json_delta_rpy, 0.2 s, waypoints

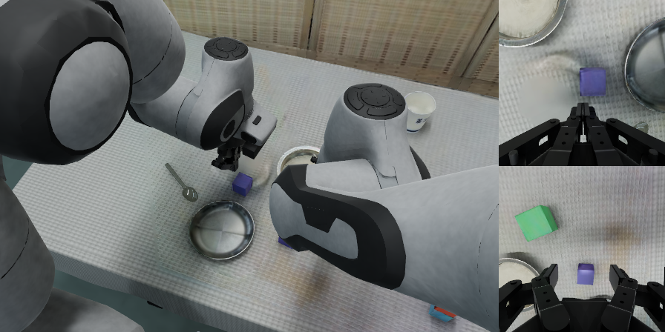R 343 -36 146, 2 0 -100, -99 13 -2, 62. L 456 188 63, 0 0 -100, -98 19 0, 1. Camera -5 1 812, 52 17 -84, 32 -95 1

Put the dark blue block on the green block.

{"right": {"position": {"x": -2.4, "y": 11.8, "z": -21.5}, "rotation": {"roll": -0.3, "pitch": 0.5, "yaw": 0.3}}, "left": {"position": {"x": -0.6, "y": -2.1, "z": 3.8}, "rotation": {"roll": 0.2, "pitch": 0.1, "yaw": -0.5}, "grip": 0.00}}
